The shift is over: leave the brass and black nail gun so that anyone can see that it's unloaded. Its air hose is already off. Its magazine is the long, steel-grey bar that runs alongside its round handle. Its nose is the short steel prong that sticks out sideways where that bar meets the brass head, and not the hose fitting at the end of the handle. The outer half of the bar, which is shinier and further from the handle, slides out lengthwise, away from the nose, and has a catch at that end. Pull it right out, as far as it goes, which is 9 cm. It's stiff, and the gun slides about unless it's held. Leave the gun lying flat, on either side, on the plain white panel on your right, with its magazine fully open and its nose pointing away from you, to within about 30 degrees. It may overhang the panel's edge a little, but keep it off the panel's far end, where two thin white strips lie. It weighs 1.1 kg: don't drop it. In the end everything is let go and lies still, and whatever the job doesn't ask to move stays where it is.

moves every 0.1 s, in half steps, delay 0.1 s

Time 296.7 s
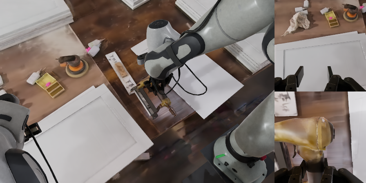C560 R526722377509598481590501544037e582573329 L422649297476589539587502549051e513597177

R545476545499540497490 L568530575501522496500
R543476541499540497490 L568528575501522496500
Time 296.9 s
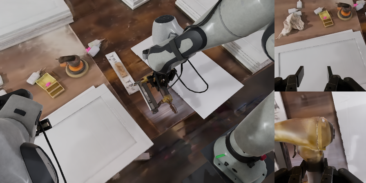C560 R529721381507598481593500536037e583573330 L427651302478589540590502544052e510596177

R540476534499538497490 L566528573501522496500
R540478534499538497490 L567528576501522496500
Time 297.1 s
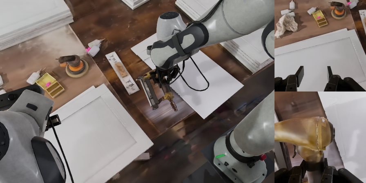C560 R532721386505598481597500525037e584573331 L433653308482589541593502537052e506594177

R540480534498540499490 L567530576501524496500
R540480534498540499490 L566530573499524497500
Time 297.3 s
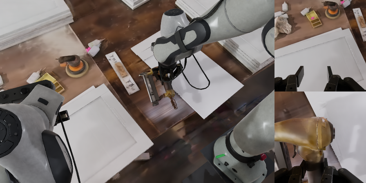C560 R534721388504598480598500519037e584573331 L437655312484590542594502533052e503592178

R540482534498540499490 L566530573499526497500
R541484535498540499490 L568530575499526497500
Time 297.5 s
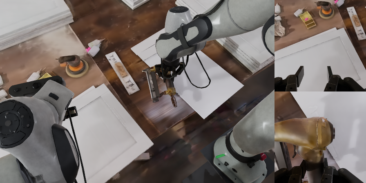C560 R537721391501598480600501510037e585573332 L442657317486590542596502528052e500589180

R539484531498540499490 L566526573499528497500
R542486531498540499490 L568526575499528497500
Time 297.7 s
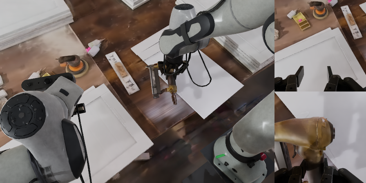C560 R540720394500598480600501501037e586573332 L447660321489590542598502522052e496586182

R542486531498540499490 L567524576499530497500
R540488530499540497490 L564522577499530497500
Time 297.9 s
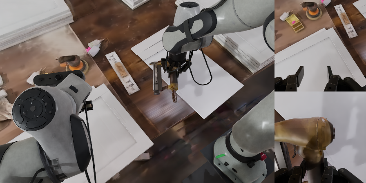C560 R543720397498598480600501492037e587573333 L451662326492590543599501516052e493583185

R543488529499540497490 L565522580499530497500
R543488529498540499490 L566524581499530497500
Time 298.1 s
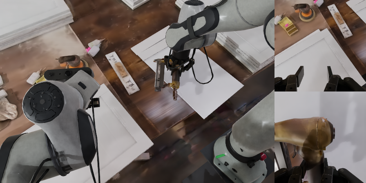C560 R547720399497598480599500483037e588573333 L456664330495590543600501509052e489580189

R541490528500540500490 L565524580499530497500
R544490527500540500490 L566524581498532499500
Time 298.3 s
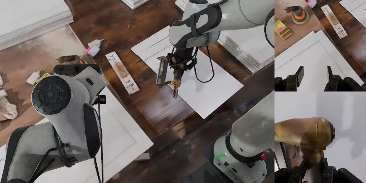C560 R550720401495598480597500474037e589573334 L461666335498590543600501502052e486577194

R547490527500542500490 L568524582497532498500
R545490526501540498490 L565524580497530498500
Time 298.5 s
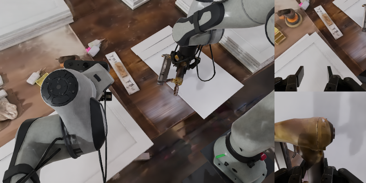C560 R553720404493598480594500466037e589573334 L466668340501590543600502494052e484575200

R549490523501540498490 L566524581499530497500
R550492522501542498490 L567526583499530497500
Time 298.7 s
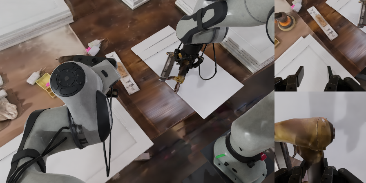C560 R557720406491598480590499457037e590573335 L471670345504591542599501487052e482572206

R549492521502540501490 L565526580499530497500
R553492519502540501490 L563526581499530497500
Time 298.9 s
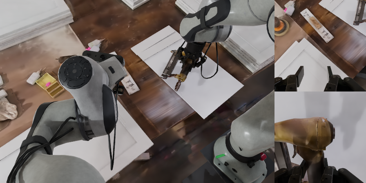C560 R561719408489598481585500447037e591573335 L477673351508591540598501478052e480570214

R557492516503542499490 L563526581499532497500
R559494513501540498490 L562526580499530497500
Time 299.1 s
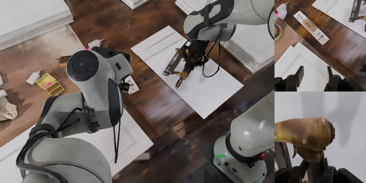C560 R566720410487598483580500440037e592573335 L482675355511591539596501471052e479569220

R560498511501542498490 L562526583499530497500
R560500511501542498490 L562526583498530499500
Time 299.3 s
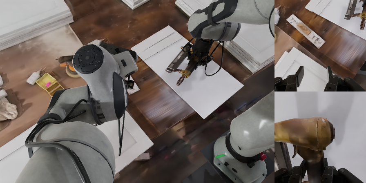C560 R569720411486598483576499435037e593573335 L485676359513591538594501466052e479569225

R558502510503540499490 L561526582498528499500
R555518511503538499490 L562526583498528499500
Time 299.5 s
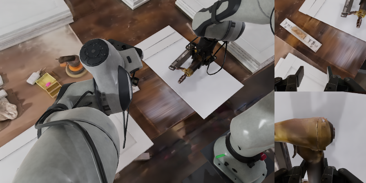C560 R573720413485598485569499428037e594573336 L490678364516592536591501459052e479569232

R553532511501536498490 L565528582499530497500
R549542509501534498490 L565526580499530497500
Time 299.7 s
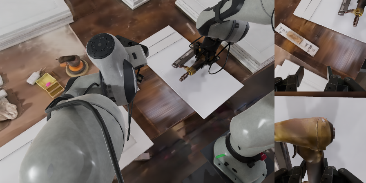C560 R577721414483598487563500423037e595574337 L495680369518592535588501453052e480570239

R537550506499526497490 L565528580499530497500
R525552502499518497490 L567528579498530499500
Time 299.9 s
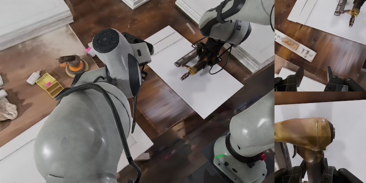C560 R580724415482598488558500418037e595575339 L499682374520592534585501447052e481571245

R514548500499510497490 L567528576498528499500
R506538502 L571530577498528499500
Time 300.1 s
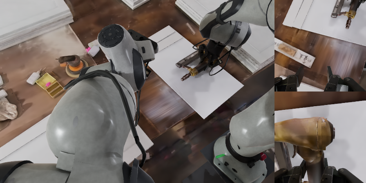C560 R582729414483598488555499416037e594576342 L503685379522592532581502441052e482572251

R502528504 L574532576497528498500
R500518507 L572532572498528496500
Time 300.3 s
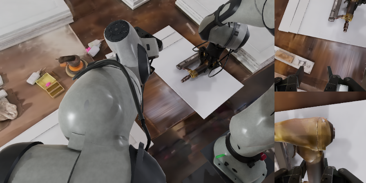C560 R582731414483598487554498416037e594577344 L508687383523592531577502436052e484574257

R498514506 L572534572498528496500
R498514506 L573538571498528496500
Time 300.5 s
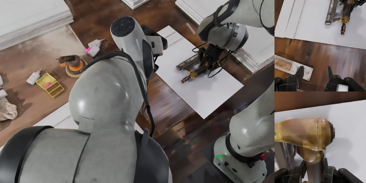C560 R582733414483598487554499416037e593578346 L514691389525593528572502430052e485577264

R499514504 L571538570498528496500
R501514503 L572542568498526496500
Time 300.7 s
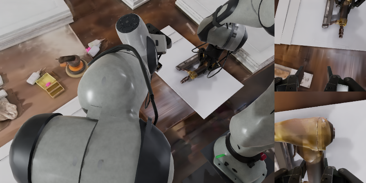C560 R582734414483598487554499416037e593578346 L517693392526593526568501427052e486580269

R501514503 L572546568498526496500
R501514503 L569546566498526496500
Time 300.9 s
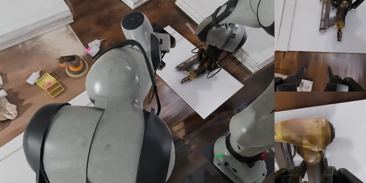C560 R582734415483598488554499416037e593578347 L522696396528593524564501423052e487583274

R502516501 L570550564498524499500
R502520501 L569552563498522499500
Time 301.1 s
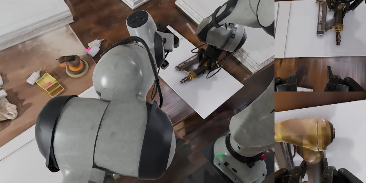C560 R582734415483598488554499416037e592578347 L528701401530593522559500419052e489588281

R503524499 L565552561500520500500
R504522498 L561554556500516500500
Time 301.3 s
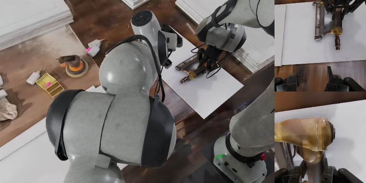C560 R582734415482598489554500416037e592578347 L532704404531593521557500418052e490592284

R505522496 L553552550499512502500
R505522496 L546548543499508502500
